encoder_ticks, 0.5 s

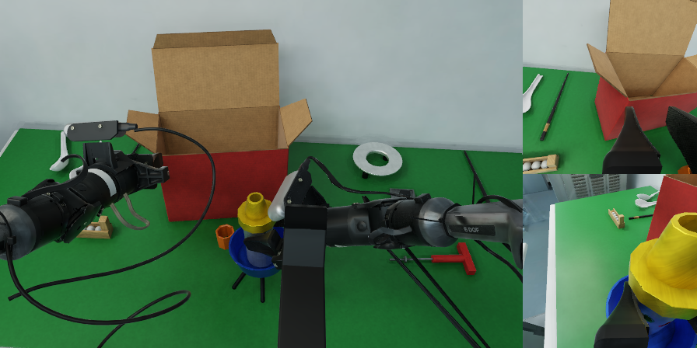R joints 37 98 -48 -72 -31 51, 285 35 148, 29 82 -50, 94 -33 0, 47. L joints -8 72 -34 28 -12 -40, 368 225 216, 88 -23 -41, -16 -97 20, 37. Camera -196 11 752, 71 3 -70, 5 -100 0
2464,3161,1500,1229,1690,2627,47,1959,2866,1664,2369,1916,1595,37

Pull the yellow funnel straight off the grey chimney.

2467,3217,1511,1352,1613,2477,1,1850,2837,1583,2133,2166,2001,40
